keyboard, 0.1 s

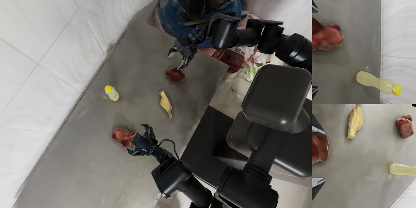R 92 926 405, -52 78 -34, -57 -2 82, 70. L -102 941 50, -66 61 43, 53 -2 85, 107. Camera 1055, 0 98 21, 100 0 0

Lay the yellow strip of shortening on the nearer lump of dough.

R> a3 f3 s10 i1 q3 l1 x1 L> a2 f4 k1 l1
